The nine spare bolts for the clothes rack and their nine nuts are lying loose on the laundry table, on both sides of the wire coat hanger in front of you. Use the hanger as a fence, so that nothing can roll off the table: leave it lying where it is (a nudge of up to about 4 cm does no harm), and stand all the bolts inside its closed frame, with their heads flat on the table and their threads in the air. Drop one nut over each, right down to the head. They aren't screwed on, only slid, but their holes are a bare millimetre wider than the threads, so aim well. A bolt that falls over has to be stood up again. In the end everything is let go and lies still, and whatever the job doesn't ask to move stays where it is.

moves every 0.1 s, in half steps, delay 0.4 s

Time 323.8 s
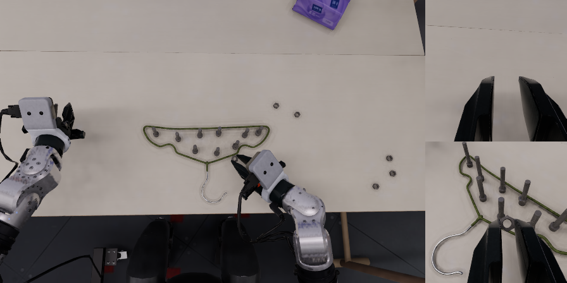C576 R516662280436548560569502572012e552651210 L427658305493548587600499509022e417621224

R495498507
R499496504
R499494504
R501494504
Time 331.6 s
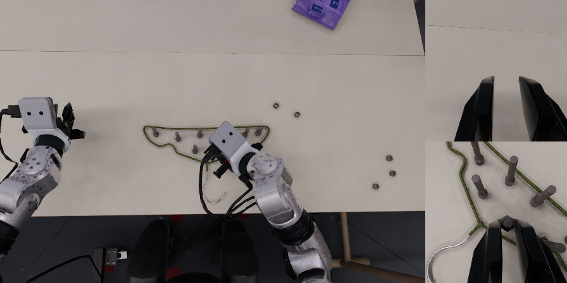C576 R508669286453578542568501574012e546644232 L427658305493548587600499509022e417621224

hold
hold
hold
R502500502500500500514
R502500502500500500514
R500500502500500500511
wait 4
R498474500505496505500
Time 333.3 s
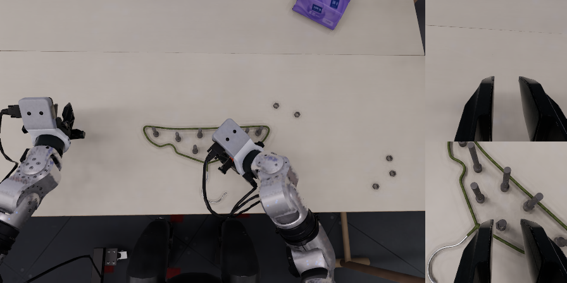C576 R509664287451575544566499575024e548643233 L427658305493548587600499509022e417621224

R570502485497528505500
R551500490496524501500
R551500490498526498500e471528480
R559506487495530497500e468530477
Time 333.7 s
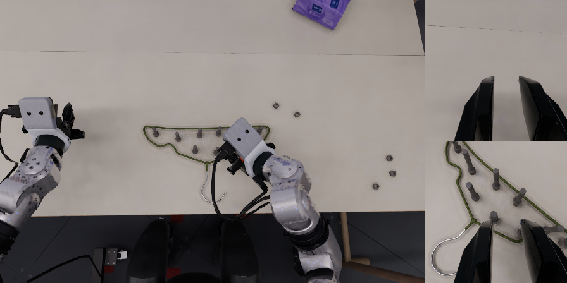C576 R514660286453574548571500570024e550642233 L427658305493548587600499509022e417621224

R587514486496542490500
R592512483497542492500
R585510486497538496500
R583510485497536496500
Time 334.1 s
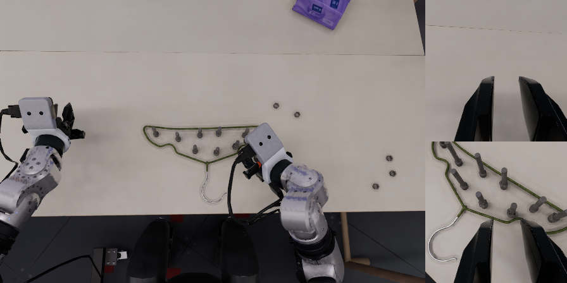C576 R522660284456574552579504561024e552645228 L427658305493548587600499509022e417621224

R581512485495536497500
R578510483496536499500
R578510481496536499500
R580512481494536499500
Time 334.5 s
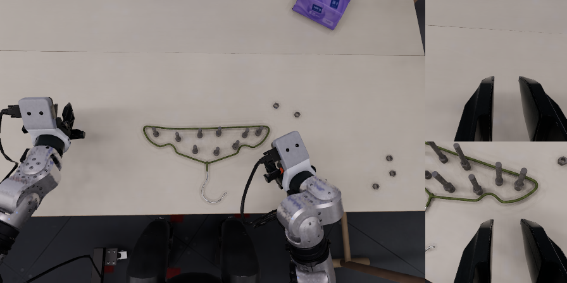C576 R537662281472576559591503541024e550648223 L427658305493548587600499509022e417621224

R582512481494536499500
R582514479494536499500
R582514479493536497500
R582514479493536497500
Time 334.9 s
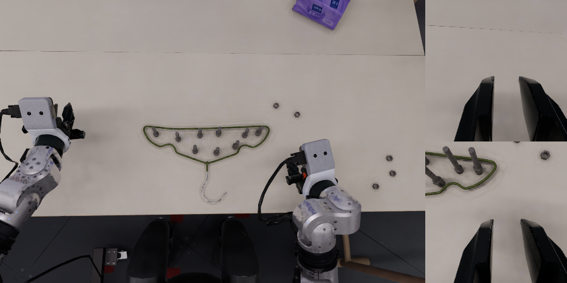C576 R550663279484576563598503521024e551649220 L427658305493548587600499509022e417621224

R582516479493536497500
R582516479494534499500
R580516479494534499500
R576514480496532501500
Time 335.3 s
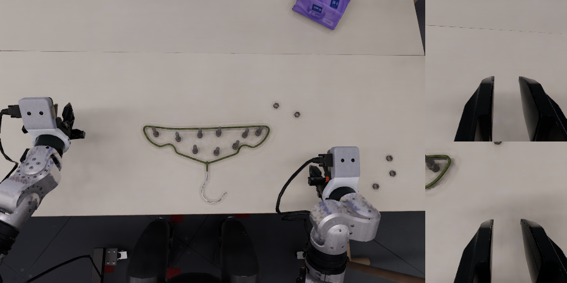C576 R563665276497577563600503500024e552649218 L427658305493548587600499509022e417621224

R576514480496534501500
R574514482496532501500
R549510488496520501500
R542510487496518501500
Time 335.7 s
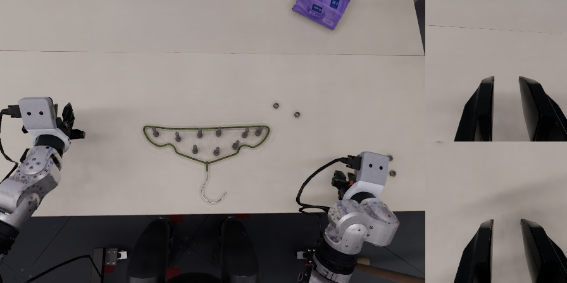C576 R578667273512579560598502478024e553649219 L427658305493548587600499509022e417621224

R541508489496518499500
R545506489496518499500
R529506491498512498500
R525506492498508498500
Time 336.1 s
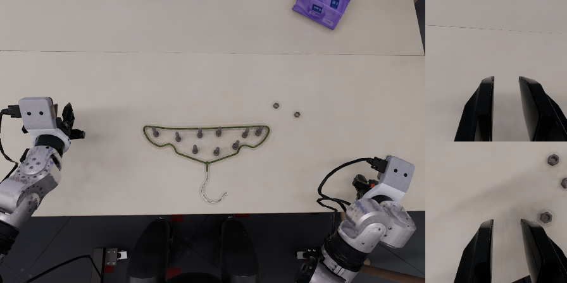C576 R589669270522580556592502461024e553648221 L427658305493548587600499509022e417621224

R522504497498508498500
R522504498498506498500e493494517
R520502497498506498500e493494517
R521504493495506497500
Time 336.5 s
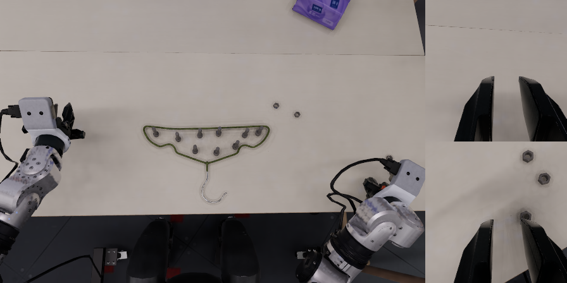C576 R595670268527581552588501452024e553647223 L427658305493548587600499509022e417621224

R521504491495506497500
R517506495497504496500
R514504498
R507500503
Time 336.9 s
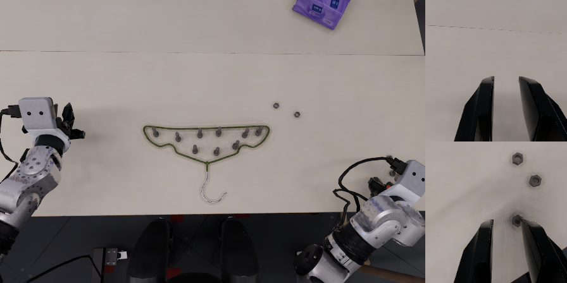C576 R598671268529581551585503447024e552646226 L427658305493548587600499509022e417621224

R501498504e495498507
R499496504e495498507
R502496502
R504496501
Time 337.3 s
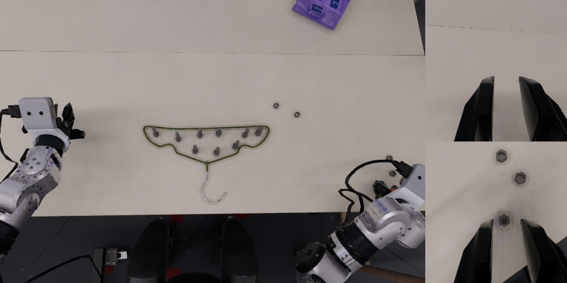C576 R601672266532581549583502444024e552646226 L427658305493548587600499509022e417621224

R502496502
R502496502
R502496502
R500496502
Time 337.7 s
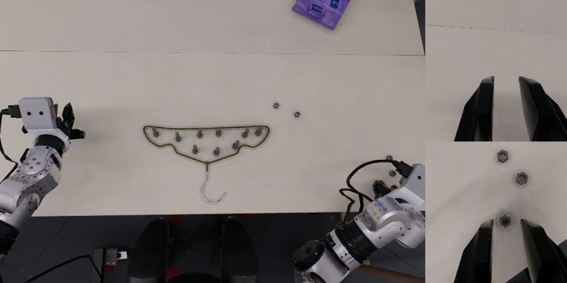C576 R601672267531581549583502444024e551645227 L427658305493548587600499509022e417621224

R500496502
R500496502
R502494502
R502494502
R502496502
R502496502
R502496500
R502496502
R502496502
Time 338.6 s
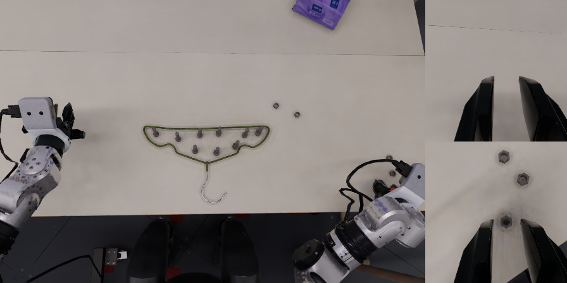C576 R601672267531581550583502444024e551645227 L427658305493548587600499509022e417621224

R502496500
R502496502
R502496500
R502496500
R502496502
R502496500
hold
R502510500497500496500
R502520500
R500526500
R499522504
R498518502
R500518502
R500512502
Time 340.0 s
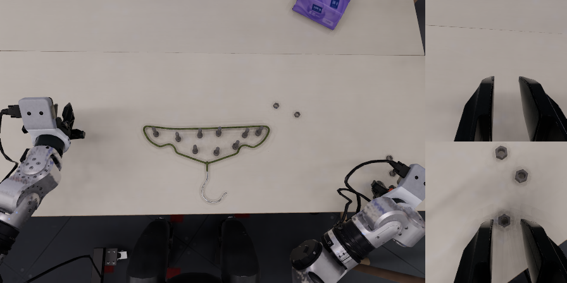C576 R601674266532582548583501444024e550646227 L427658305493548587600499509022e417621224

R498514502
R498514502
R498514502
R500506502
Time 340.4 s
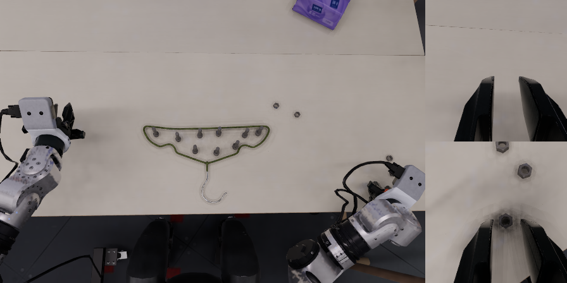C576 R601677267532581548583501444024e549647227 L427658305493548587600499509022e417621224

R498504500
R496504501
R496504501
R496504501
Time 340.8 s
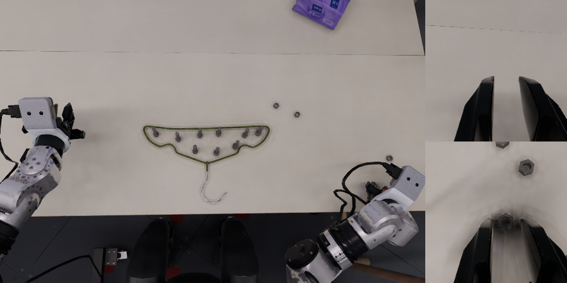C576 R601679267533581549583500444024e548647227 L427658305493548587600499509022e417621224

R496504501
R496504501
R496504501
R496504501500500502476
R498504498500500502476
R498504498498500502488
R498504498498500502489
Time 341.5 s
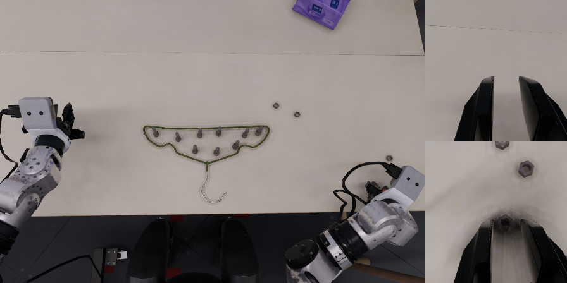C576 R602679267533581549583500444024e548647227 L427658305493548587600499509022e417621224

R498504498498500502489
R494474503507498495490
R493446507516496489490
R496420513524494484490
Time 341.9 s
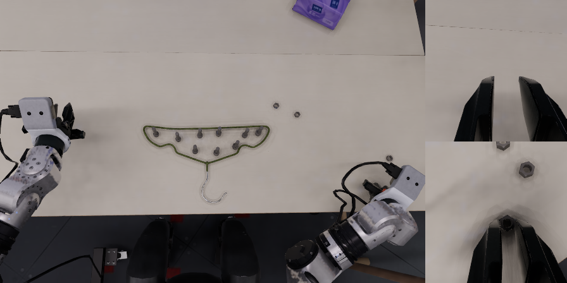C576 R602679267533581549583500444012e548647227 L427658305493548587600499509022e417621224

R503408516525494480490
R502438510516496487490
R503466504507500493490
R504488499
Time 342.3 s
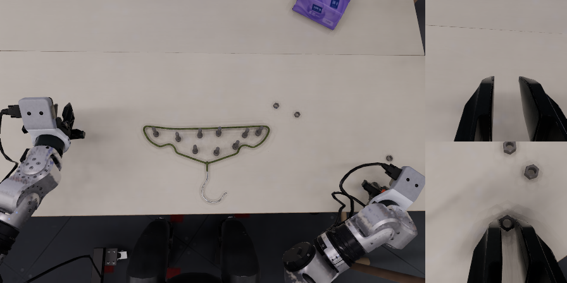C576 R600675268533577554584502446012e547648226 L427658305493548587600499509022e417621224

R506490499
R506490499
R506490499
R506490501
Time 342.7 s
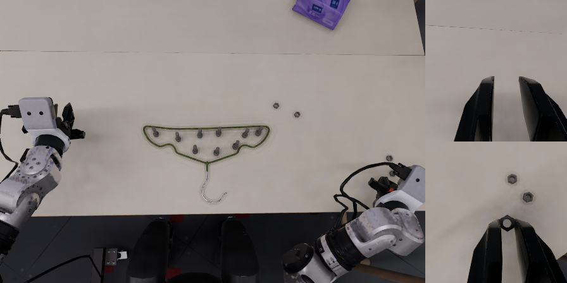C576 R599667269536571561585502448012e547648226 L427658305493548587600499509022e417621224

R506492501
R506492499
R506492501
R506492501
R506492501
R506492501
R506492501
R504492501
R502494500
hold
R502496502e500500500
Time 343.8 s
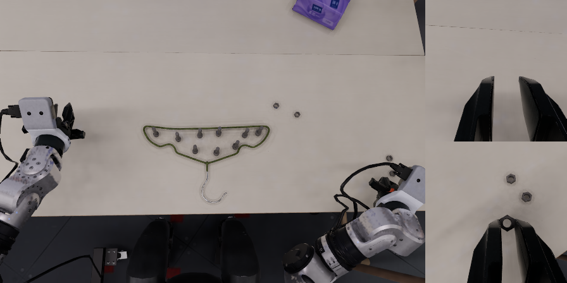C576 R600666269536571561585502447012e547648226 L427658305493548587600499509022e417621224

R503492506503498495490e500500498
R504488510505498493490e502500498
R501482516507494491490e503502495
R499478520509492491490e507500493
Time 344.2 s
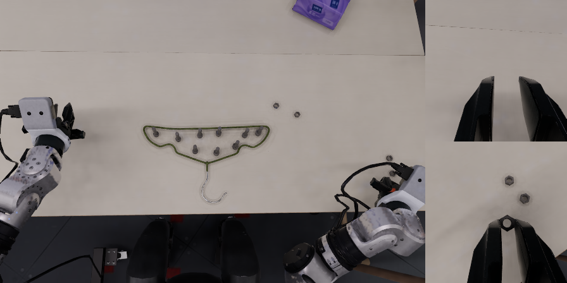C576 R600666269537570561585501447012e547648226 L427658305493548587600499509022e417621224

R502472524510492488490e511500492
R501468530512490488490e511500492
R496464535514488486490e513500492
R492460538516486485490e513500490
